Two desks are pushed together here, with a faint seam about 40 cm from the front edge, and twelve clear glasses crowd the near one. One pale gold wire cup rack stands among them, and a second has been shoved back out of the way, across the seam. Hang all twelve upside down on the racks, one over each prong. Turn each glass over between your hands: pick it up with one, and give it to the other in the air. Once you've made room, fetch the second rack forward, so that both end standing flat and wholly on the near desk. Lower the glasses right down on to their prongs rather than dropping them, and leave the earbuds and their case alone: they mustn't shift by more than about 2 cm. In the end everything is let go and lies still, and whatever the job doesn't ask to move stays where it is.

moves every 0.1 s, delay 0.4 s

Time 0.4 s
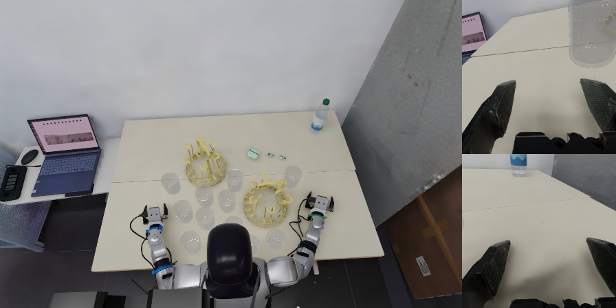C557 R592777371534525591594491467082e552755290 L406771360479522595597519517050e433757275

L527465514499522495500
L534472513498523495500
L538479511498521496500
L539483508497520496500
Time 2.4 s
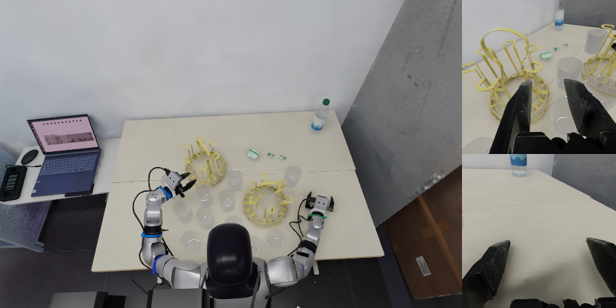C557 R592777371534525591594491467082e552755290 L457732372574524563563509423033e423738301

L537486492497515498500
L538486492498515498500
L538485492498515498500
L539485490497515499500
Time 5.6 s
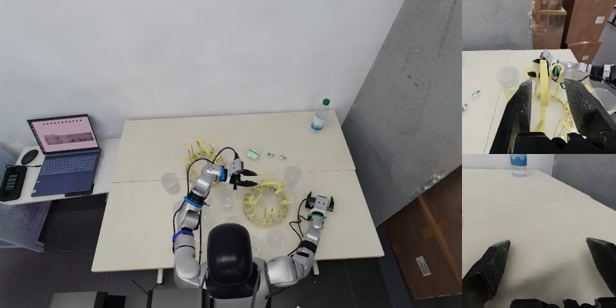C557 R592777371534525591594491467082e552755290 L516721360597525497497497400033e452724325

hold
hold
hold
hold
R500499500 L504502500
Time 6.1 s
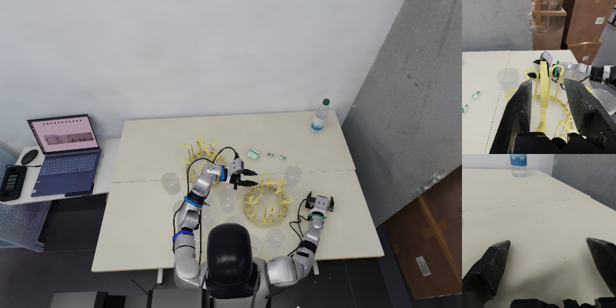C557 R592777371534525591594491467082e552755290 L516720360597524497497497400033e452724325

R499498500 L507504500
R498496500 L515508500
R498496499 L520512501
R498494499 L525516500
R499493499 L526518500
R499490498 L527518499
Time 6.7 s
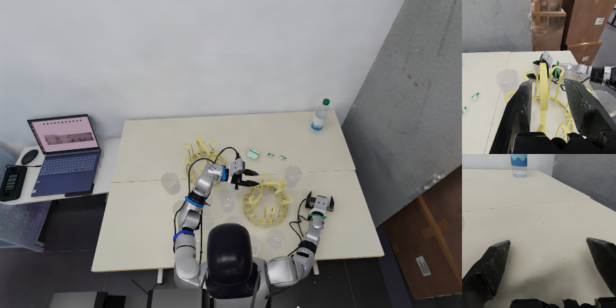C557 R592777371534525591594491467082e552755290 L519721360597523497497498400033e454725325

R499488498 L524518500
R500486497 L519515500
R501485497 L515512500
R504481495501498501500 L509508501
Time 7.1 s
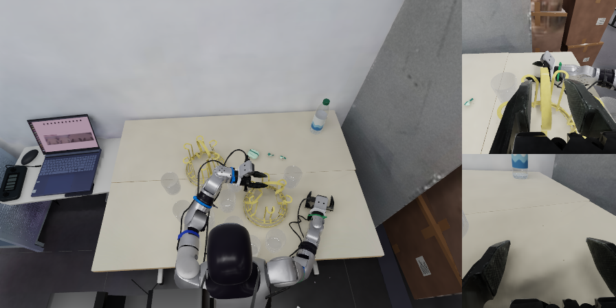C557 R591775370534525591594490467082e553755288 L528725360597523496497497400033e460726325

R505479493501496501500 L505505500
R506479491502494501500 L502504500501501501468
R505482491502492502500 L501503499501501501468
R505484491502492502500 L501503499501501501481
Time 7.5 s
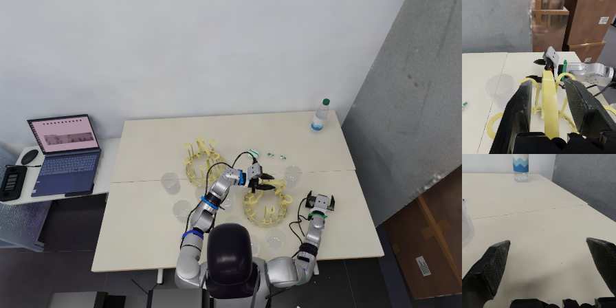C557 R591770369533525591594490468082e554755285 L534729360597523497498497400033e464726324

R506486491502493502500 L501503499501500501495
R505489492502494502500 L501503499501501501495
R505490492502494502500 L501502499501501501495
R505492492501495501500 L500503499
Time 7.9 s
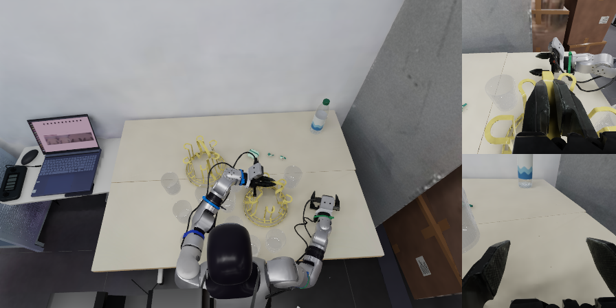C557 R593764366525525594597491477082e557753282 L534729360597523497497498400006e465726324

R506493492501496501500 L500502499
R506493494501497501500 L500495499
R505494494501497501500 L500487500
R505495495 L500477500
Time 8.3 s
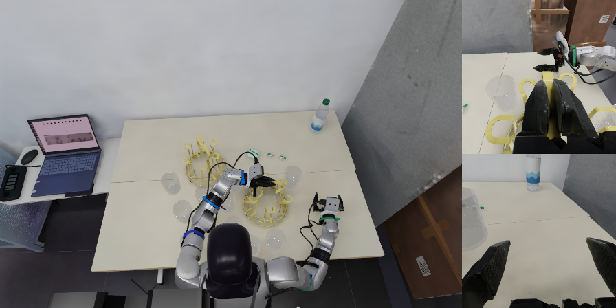C557 R594762363516524596599493485082e560751280 L535729360597523497497499400006e465726324

R505496496 L499469500
R505497498 L500457500500498497495
R505497498 L502449501500497496495
R504497498 L502458500499498496495
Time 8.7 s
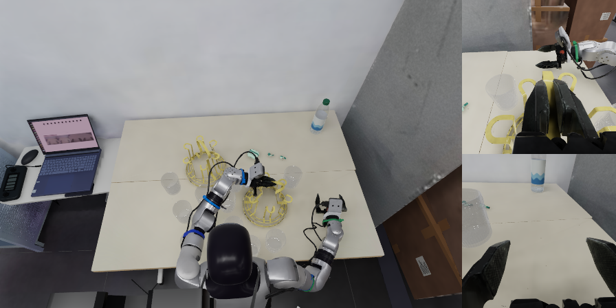C557 R594760362512525596599493490082e561750279 L535728360596528497498498400006e466723325

R503497498 L504459503499495495495
R502499499 L505458506499492496495
L507450507500489496495
L505462504500493496495
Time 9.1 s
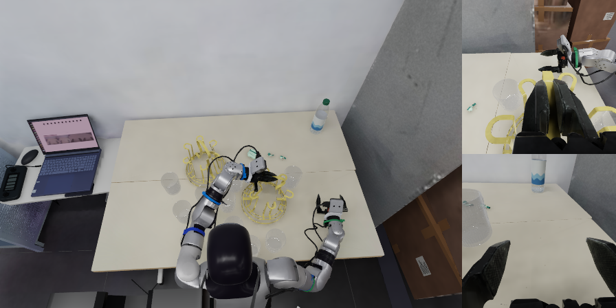C557 R595760362512524596599494489082e561750279 L535716361596529500500499400006e467716325

L508467508499489496495
L512467513500483496495
L515466514501479495495
L513471515500478495495
